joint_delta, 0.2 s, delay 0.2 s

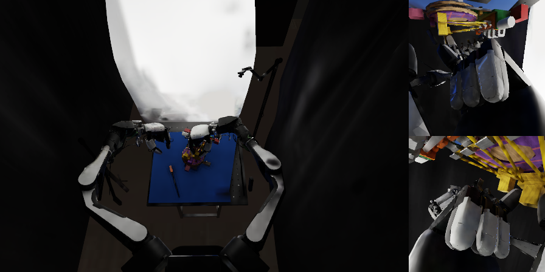R joints -11 -91 111 81 -66 -130, 428 9 132, -86 33 -40, -36 -93 0, 18, tips 47 96 65, 49 51 70, 27 75 4, 40 74 -11, 54 71 -26. L joints 15 -64 103 -85 61 118, 439 166 155, -73 -62 -29, 65 -76 0, 30, tips 29 -103 72, 28 -49 74, 13 -73 13, 26 -76 -3, 41 -77 -14. Camera -139 -24 1206, 53 0 -85, 0 -100 0

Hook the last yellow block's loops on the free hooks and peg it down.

R498504489501504499482 L500500500500500500505t500501500i500499500m500500500
